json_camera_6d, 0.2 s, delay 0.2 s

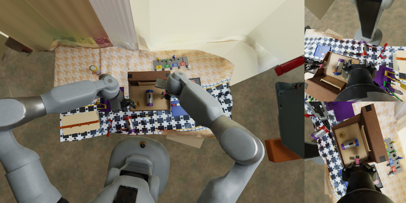R 86 -43 1022, -7 11 99, 25 -96 12, 16. L -127 49 994, 24 37 90, -95 30 12, 55. Camera 1082, 0 -11 -99
{"right": {"position": [0.086, -0.043, 1.022], "rotation": [-0.965, -0.261, -0.038, 0.255, -0.960, 0.119], "gripper": 0.016}, "left": {"position": [-0.127, 0.049, 0.994], "rotation": [0.224, 0.877, -0.425, -0.946, 0.301, 0.123], "gripper": 0.055}}

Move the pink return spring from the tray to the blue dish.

{"right": {"position": [0.116, 0.021, 1.003], "rotation": [-0.989, -0.139, -0.056, 0.131, -0.985, 0.115], "gripper": 0.000}, "left": {"position": [-0.056, -0.002, 1.001], "rotation": [0.131, 0.989, -0.073, -0.895, 0.150, 0.420], "gripper": 0.054}}
